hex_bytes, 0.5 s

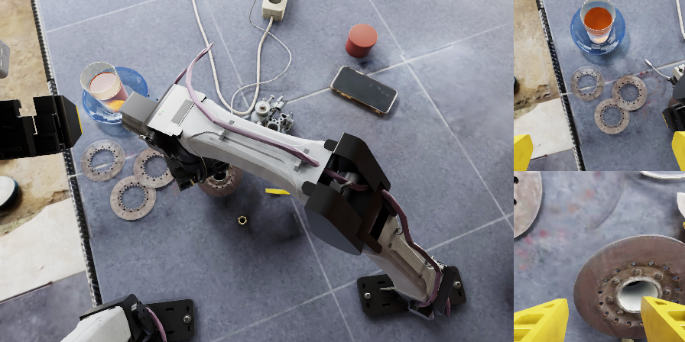R -104 637 198, 1 100 0, 90 -1 44, 49. L -294 388 185, -5 87 48, 99 -1 12, 94. Camera 694, 0 95 30, 100 0 0

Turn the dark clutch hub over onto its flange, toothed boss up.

7AF7CA87E8008008007DC800800800800800800000
